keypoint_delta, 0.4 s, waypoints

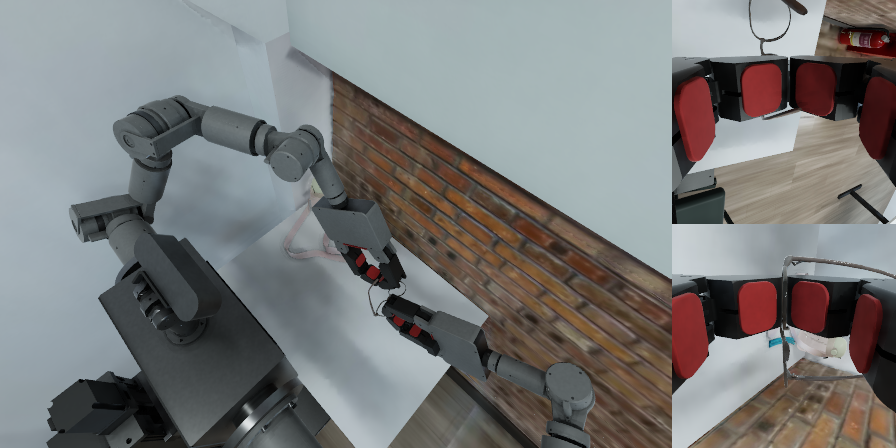R 149 926 275, -67 52 52, -40 -85 34, 2. L 131 832 321, 42 84 -35, 66 -54 -51, 1. Camera 1106, 0 85 53, 100 0 0

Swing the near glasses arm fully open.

R496503498495497498499505495 L491494488495503502501497498
